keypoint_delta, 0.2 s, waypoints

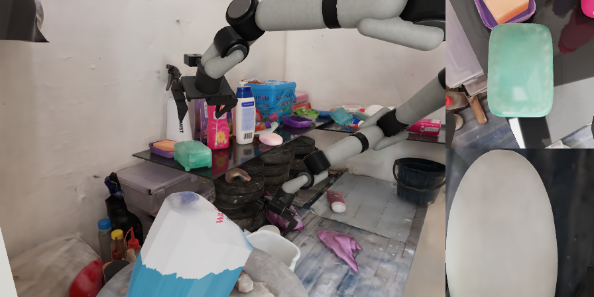R 133 525 822, -44 86 -24, -84 -31 43, 90. L -54 152 723, -24 82 51, 91 0 42, 89. Camera 574, 0 31 95, 100 0 0

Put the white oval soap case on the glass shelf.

R499510496505501498496499500 L500500500504500502496500498
